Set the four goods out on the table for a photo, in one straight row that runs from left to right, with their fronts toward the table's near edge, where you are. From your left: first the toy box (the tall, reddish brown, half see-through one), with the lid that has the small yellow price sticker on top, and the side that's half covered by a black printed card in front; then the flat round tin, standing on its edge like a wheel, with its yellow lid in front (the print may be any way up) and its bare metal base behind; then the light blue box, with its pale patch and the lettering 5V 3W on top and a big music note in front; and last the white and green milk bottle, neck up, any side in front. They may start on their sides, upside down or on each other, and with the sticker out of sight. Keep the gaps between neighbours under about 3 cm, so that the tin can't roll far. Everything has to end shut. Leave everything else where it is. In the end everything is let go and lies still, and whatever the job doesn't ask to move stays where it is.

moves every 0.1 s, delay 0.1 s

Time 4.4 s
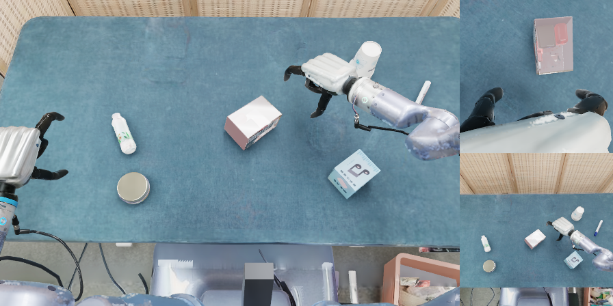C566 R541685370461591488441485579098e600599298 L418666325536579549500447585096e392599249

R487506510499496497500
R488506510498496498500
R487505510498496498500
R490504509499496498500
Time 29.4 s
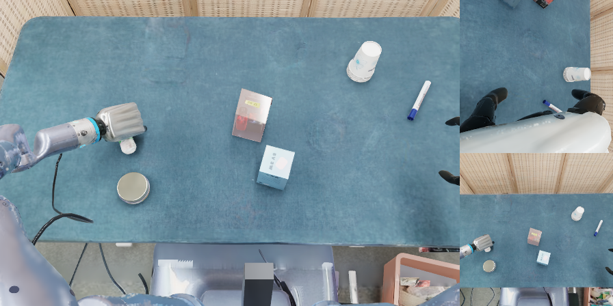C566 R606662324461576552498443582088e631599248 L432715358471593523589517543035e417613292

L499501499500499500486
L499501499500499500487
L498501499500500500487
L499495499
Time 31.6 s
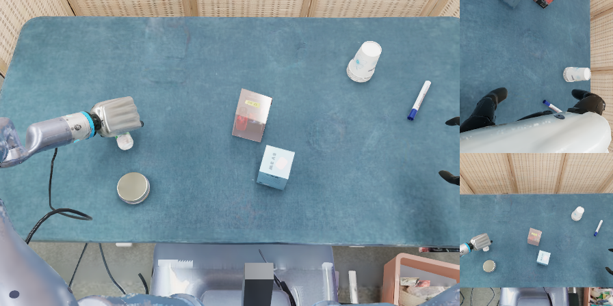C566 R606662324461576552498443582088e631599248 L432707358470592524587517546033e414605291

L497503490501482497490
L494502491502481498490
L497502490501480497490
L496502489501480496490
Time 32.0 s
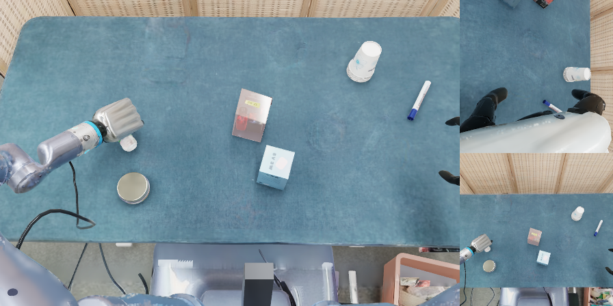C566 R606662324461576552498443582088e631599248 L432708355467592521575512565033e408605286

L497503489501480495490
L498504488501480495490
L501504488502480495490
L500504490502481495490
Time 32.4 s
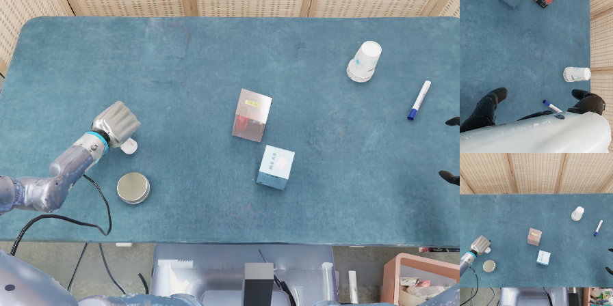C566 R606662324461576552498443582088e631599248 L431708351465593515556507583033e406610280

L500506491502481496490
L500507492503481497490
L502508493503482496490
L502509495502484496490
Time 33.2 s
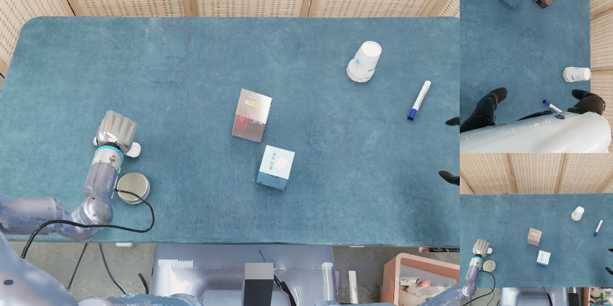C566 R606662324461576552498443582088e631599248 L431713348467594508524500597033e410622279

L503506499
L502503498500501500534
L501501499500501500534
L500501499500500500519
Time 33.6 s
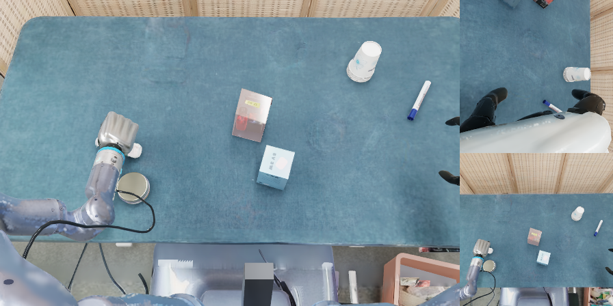C566 R606662324461576552498443582088e631599248 L431714348467594509525500597043e411623279

L500501498500500500506
L501502498
L501501499
L501501499
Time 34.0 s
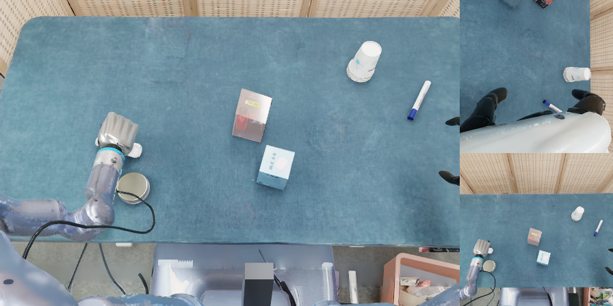C566 R606662324461576552498443582088e631599248 L431715348467594509525500597053e411623279

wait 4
L504488499499500498500
L508475498499500496500
L500476502498499490500
L492485505497499485500
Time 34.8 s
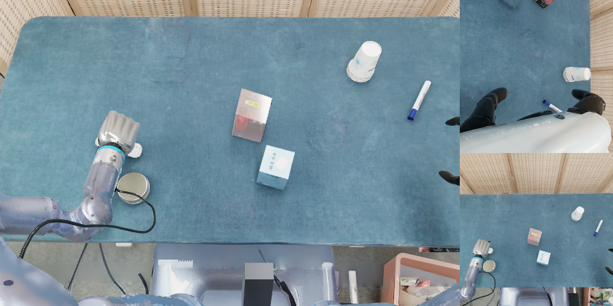C566 R606662324461576552498443582088e631599248 L434709347476597507525499597053e407618278

L484492504495500484519
L483496504495501484519
L481498504496501485511
L482500502496502485500
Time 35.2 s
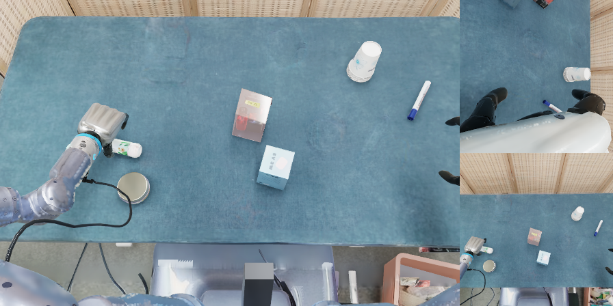C566 R606662324461576552498443582088e631599248 L429707349502600501523499597069e401611273

L489501500497502492500
L488502500497502495500
L493501501497501490500
L485501502498502494500
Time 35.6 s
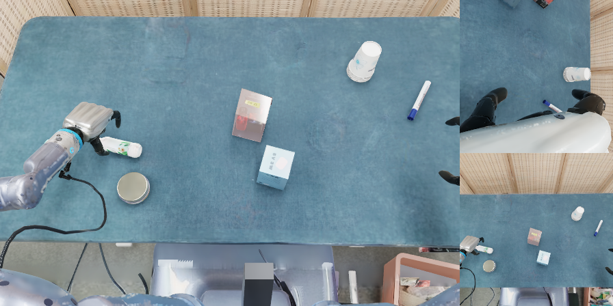C566 R606662324461576552498443582088e631599248 L426707350518598497522499597069e399611268

L492502500499503499500
L495499503499503498500
L495498503498501492500
L490498504499503494500
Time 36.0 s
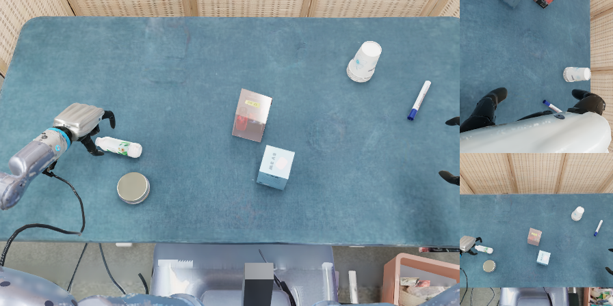C566 R606662324461576552498443582088e631599248 L423707349528596493522500598069e400610270

L493498503500503495500
L499499502500502498500
L502500501
L502499502
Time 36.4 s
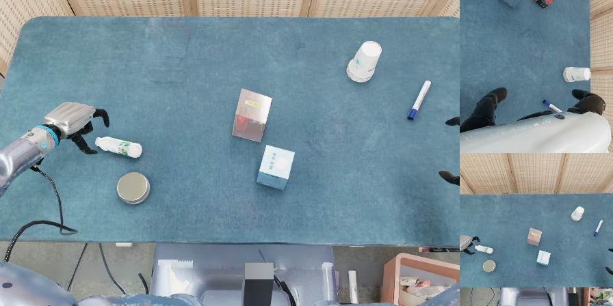C566 R606662324461576552498443582088e631599248 L420707350533594492524500597069e402609274

hold
hold
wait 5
L503510499
L506519498
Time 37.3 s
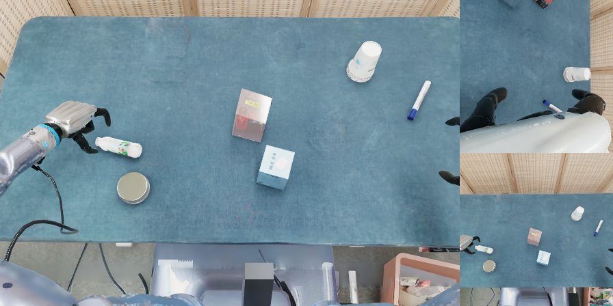C566 R606662324461576552498443582089e631599248 L420707351533594492524500597069e402610275

L510520496
L509516497
L505511498
L503508498
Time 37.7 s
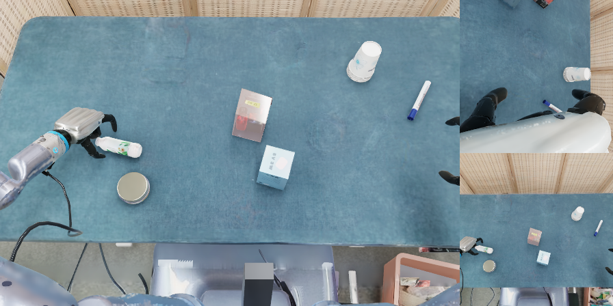C566 R606662324461576552498443582089e631599248 L423714350533594492524500597069e404615275

L502504499500499499460
L500501499500499499460
L499500499500500499462
L499500500500500499484
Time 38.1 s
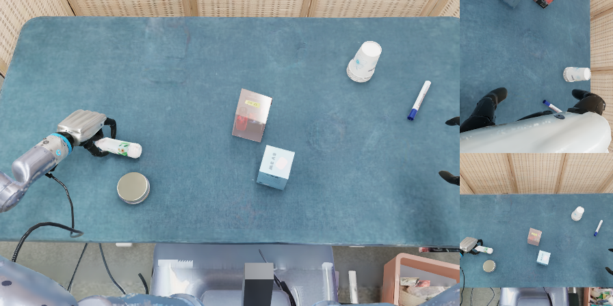C566 R606662324461576552498443582089e631599248 L424715350534594492524500597035e405617275

L501500500500500500485
L502500500500500500486
L500500500500500500486
L498494500
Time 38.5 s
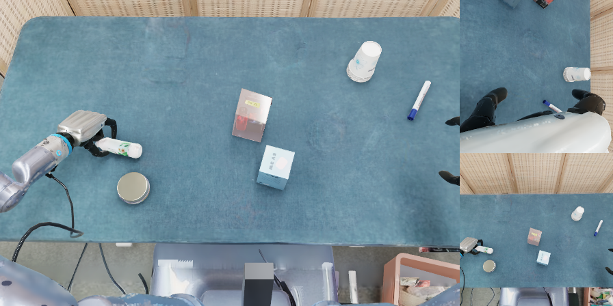C566 R606662324461576552498443582089e631599248 L424715350534594492524500597035e405617275

L500489500
L499481501
L497477501
L496484501
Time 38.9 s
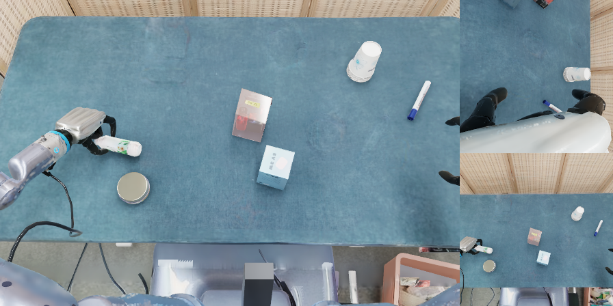C566 R606662324461576552498443582089e631599248 L425709349534594491525500597034e403612274

L496494501
L498500500
hold
hold
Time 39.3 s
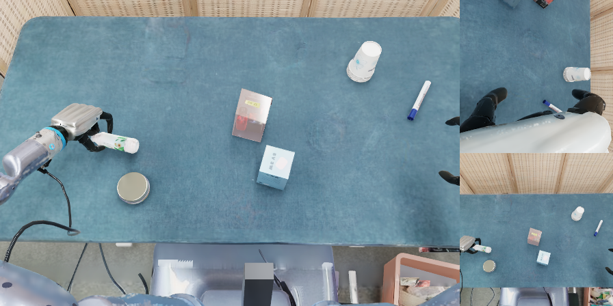C566 R606662324461576552498443582089e631599248 L424708350534594492524500597034e401610273

L510499495505503503490
L520497491510507506490
L529495488511509505490
L529494488512509506490
L530493488513509506490
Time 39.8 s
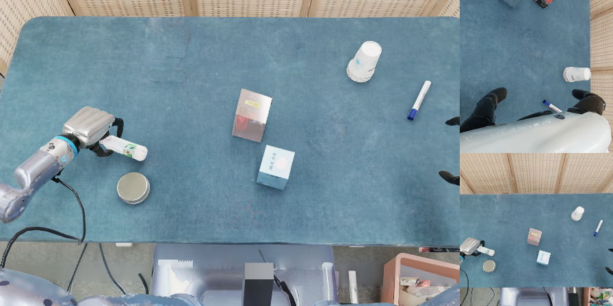C566 R606662324461576552498443582089e631599248 L433706346521598503538489592034e399613266

L530494488513509506490
L530493488513510507490
L531493488513511507490
L530493488513511507490
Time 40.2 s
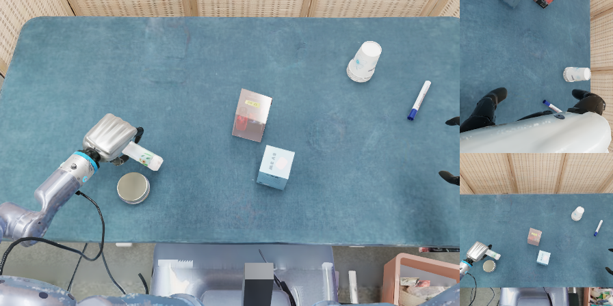C566 R606662324461576552498443582089e631599248 L443704341512598517551479583034e399618260

L530493487513511507490
L531493486513510507490
L531492487513510507490
L531493487513511507490
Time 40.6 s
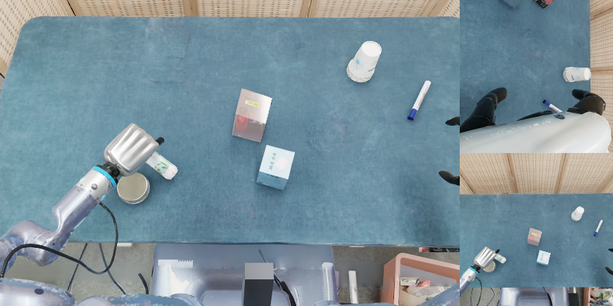C566 R606662324461576552498443582089e631599248 L456701336504593536568471568034e401624255

L531493487513511507490
L531493487513511507490
L531492487513511507490
L531492487513511508490
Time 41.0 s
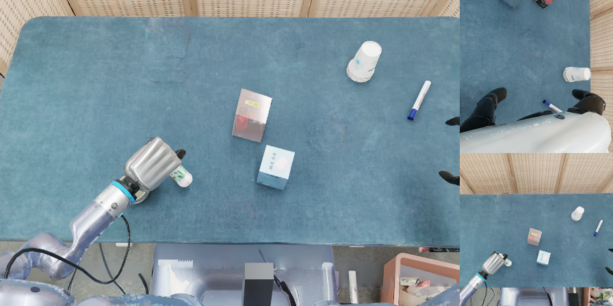C566 R606662324461576552498443582089e631599248 L467698331500585553581469550034e403628253

L531493487513511508490
L531493487513511507490
L531493487513511507490
L531493487513512508490
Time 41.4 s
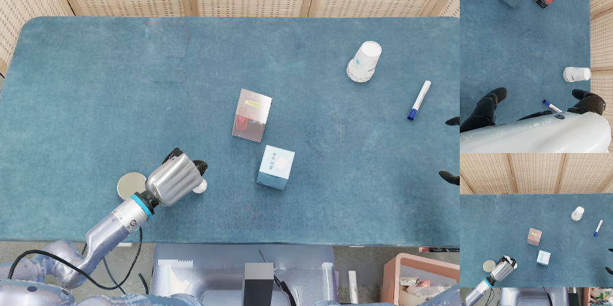C566 R606662324461576552498443582089e631599248 L477696327499575566590472534034e405631253

L532493487514512508490
L531494487514511508490
L532494486513511508490
L532495487513512508490
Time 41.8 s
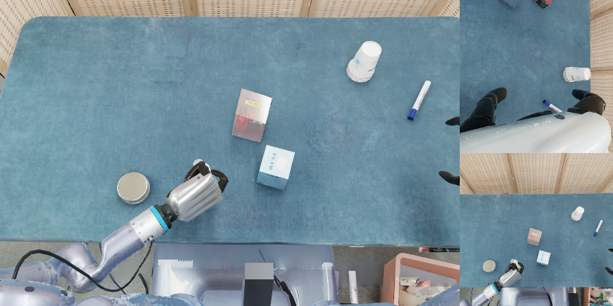C566 R606662324461576552498443582089e631599248 L488694322501561579597479515034e408635254

L532496487513512508490
L531499487513511508490
L528501487511510507490
L520501491507508505490
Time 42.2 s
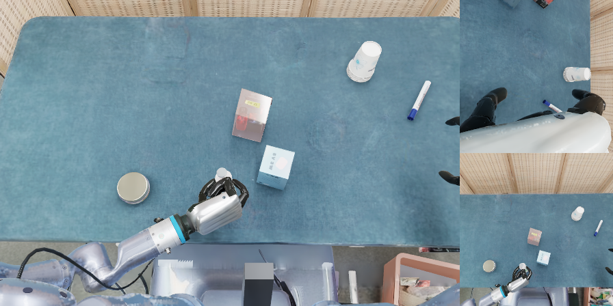C566 R606662324461576552498443582089e631599248 L500693317507546588599490497034e411638256

L515504494507507504490
L513507495507506504490
L513507494506505504490
L512504495506505502490
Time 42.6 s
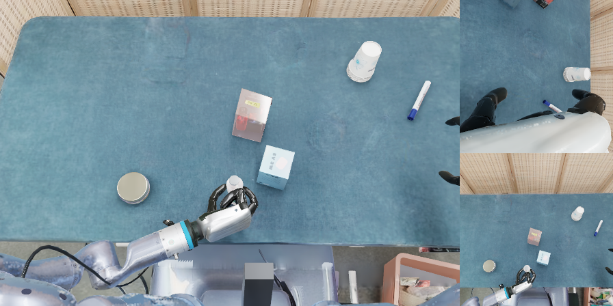C566 R606662324461576552498443582089e631599248 L505696315512539591599497488034e414640258

L507503497503503501490
L504502498
L503503499501501500490
L502506499
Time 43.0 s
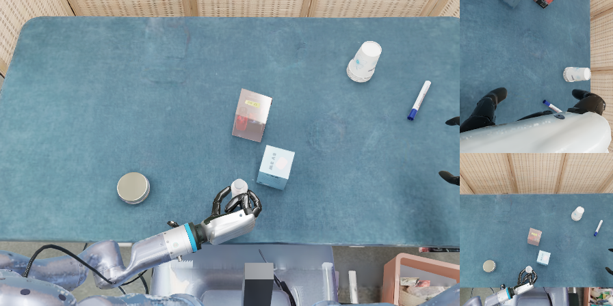C566 R606662324461576552498443582089e631599248 L507698314514536592599500485034e416641259

L503506499
L504504498
L503501499501501500533
L503499499501501500533
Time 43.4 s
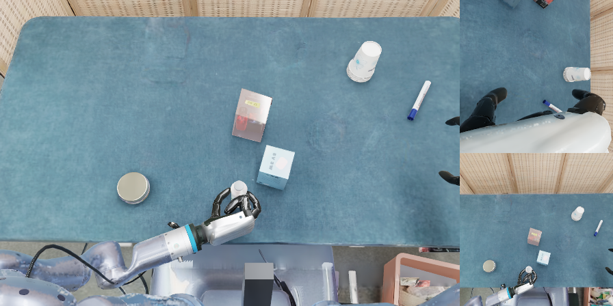C566 R606662324461576552498443582089e631599248 L507700314514535592599500485035e418642260

L502499499501501500518
L502499499501501500505
L502499499
L502500499
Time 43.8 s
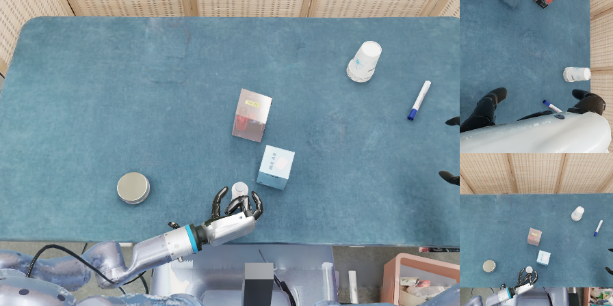C566 R606662324461576552498443582089e631599248 L507700314514535593599500485053e418643260

hold
hold
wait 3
L493495488499498500500
L487490475499496499500
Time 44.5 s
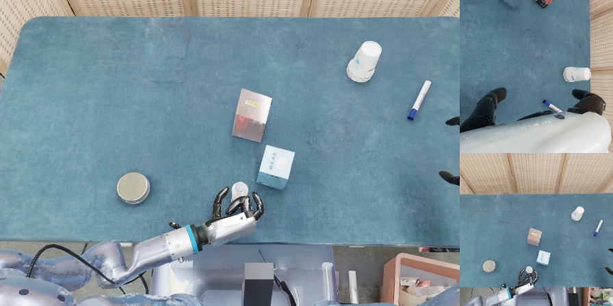C566 R606662324461576552498443582089e631599248 L508699313515534593599500484053e418642259

L486494478498497500500
L476499487497494500500
L467498493497491500500
L461498492497489500500
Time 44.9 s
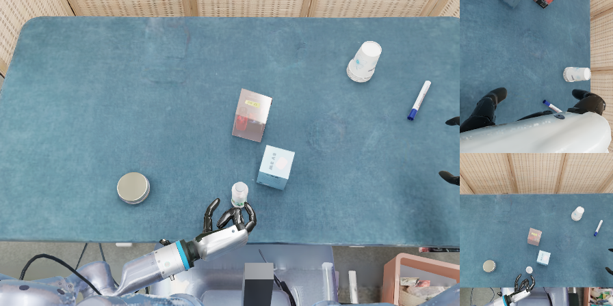C566 R606662324461576552498443582089e631599248 L501697306509536593600499490053e413640251

L475499496498493500500
L475501497498493500539
L468500498497491500539
L460501497497489500521
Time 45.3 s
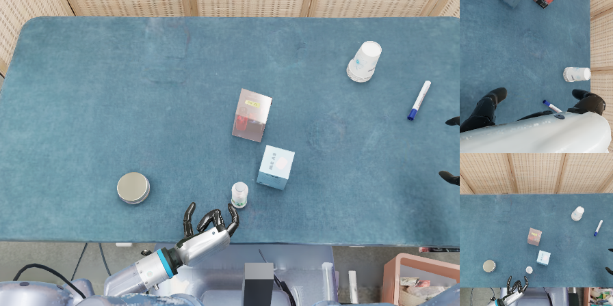C566 R606662324461576552498443582089e631599248 L490696304499538592600499501078e409637243

L474501498498493500505
L475502499498493500500
L468503499497491499500
L460505499497489499500
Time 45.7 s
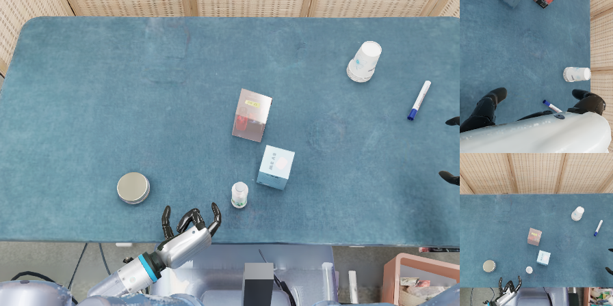C566 R606662324461576552498443582089e631599248 L477696303488542590599498514088e407633237

L474504499498493500500
L475505501498493500500
L469507503498491500500
L460511503497488500500
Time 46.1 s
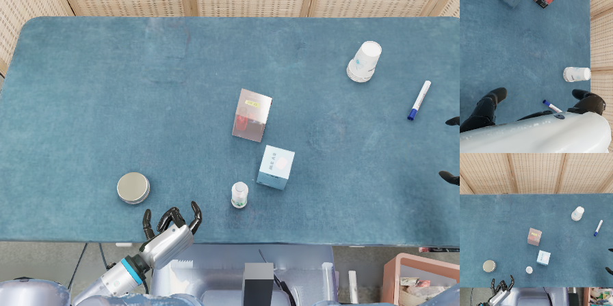C566 R606662324461576552498443582089e631599248 L465699303479544587597498525089e406632234

L475506501498493500500
L479510505498493500500
L475516510498491499500
L472520511497489500500
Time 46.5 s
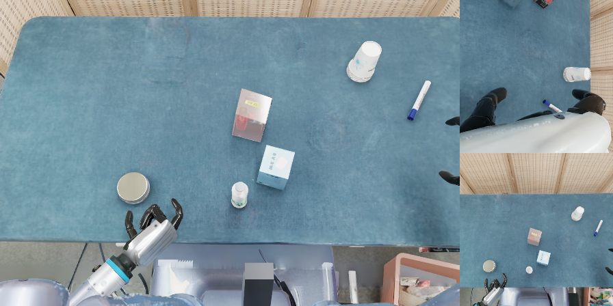C566 R606662324461576552498443582089e631599248 L457702305471546584594499534089e407632232

L483512507499493500500
L489510509499494499500
L491510512498494499500
L492510512499495499500
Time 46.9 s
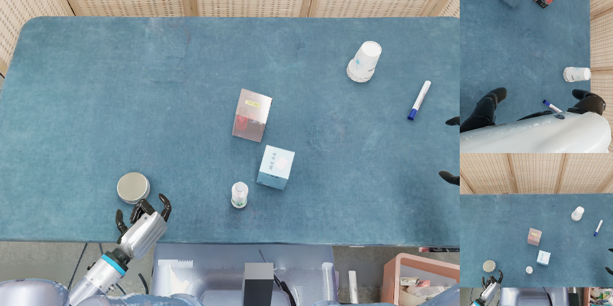C566 R606662324461576552498443582089e631599248 L449708309462549579590500544089e410636232

L494509509499496500500
L495507508499496500500
L496505507499497499500
L496505506
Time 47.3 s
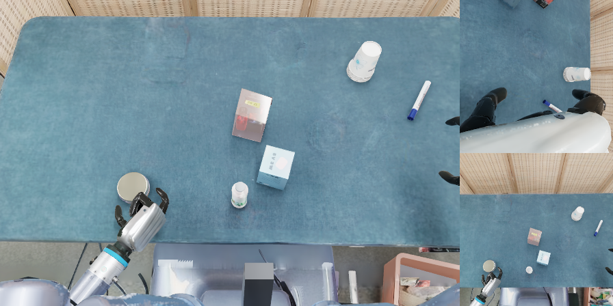C566 R606662324461576552498443582089e631599248 L447711312458550576588500548089e412638234

L496505506499498500500
L496504506500497500500
L496505505499497500500
L497503503
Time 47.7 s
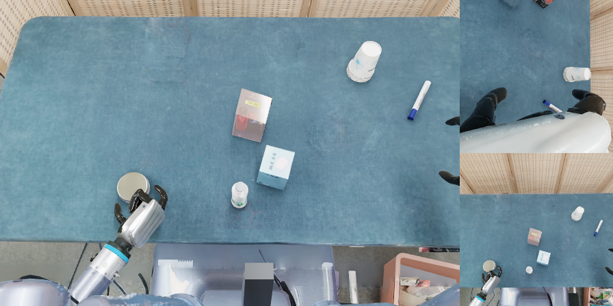C566 R606662324461576552498443582089e631599248 L446713314457550575587500550089e413640235

L498501502
hold
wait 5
L495506508
L491511516
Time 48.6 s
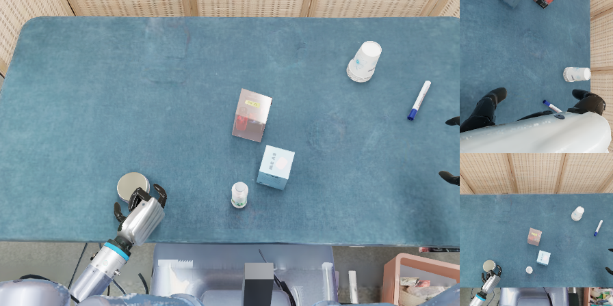C566 R606662324461576552498443582089e631599248 L445714315456551574586500551089e414640235

L493507513
L498502508
L498503507
L498503505501500500461
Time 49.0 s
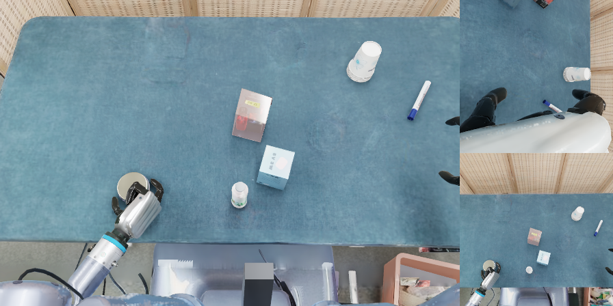C566 R606662324461576552498443582089e631599248 L443717319456551574586501551089e415642239

L500500502501500500461
L501499500500500500482
L501499500500500500487
L499500499500500500487
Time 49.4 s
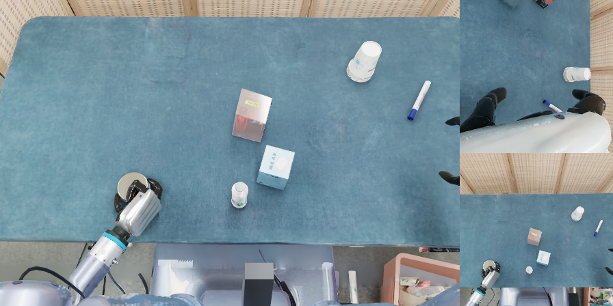C566 R606662324461576552498443582089e631599248 L443717320456551574586500551074e416643240

L498500499500500500487
L500494500
L500489500
L499483499
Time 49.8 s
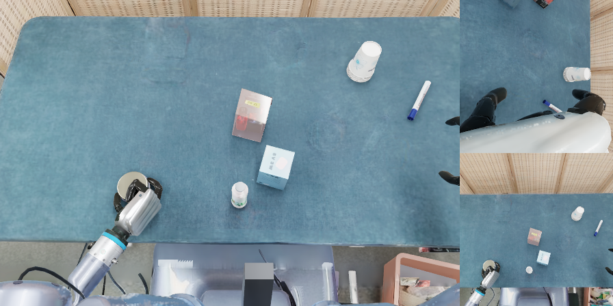C566 R606662324461576552498443582089e631599248 L443715320457551575586499551074e414641240

L497480499
L497487499
L496497499
L497501499
